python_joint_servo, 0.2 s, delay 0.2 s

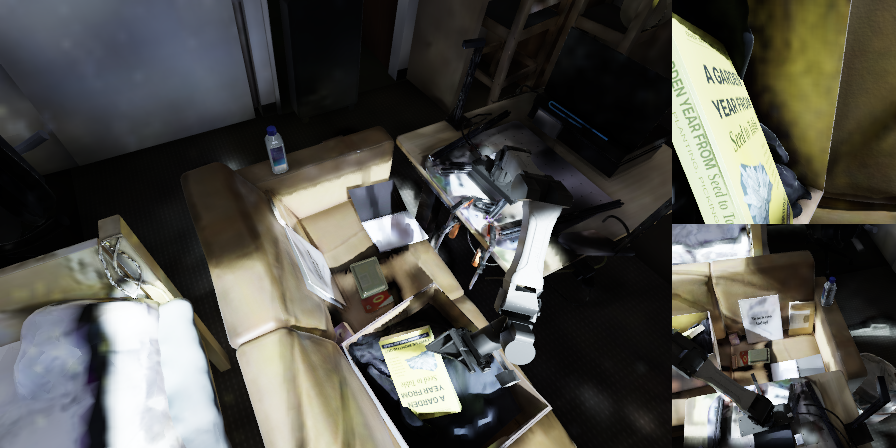R joints 45 154 115 -13 40 -50, 500 316 -31, 79 -11 -60, 60 -10 80, 73. Camera 853 442 877, -29 -51 -81, -87 49 0
arm.servo_j([0.794, 2.681, 2.002, -0.227, 0.691, -0.873])
arm.gripper.move(0.073)

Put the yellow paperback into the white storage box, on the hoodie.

arm.servo_j([0.760, 2.773, 2.233, -0.529, 0.562, -0.828])
arm.gripper.move(0.074)
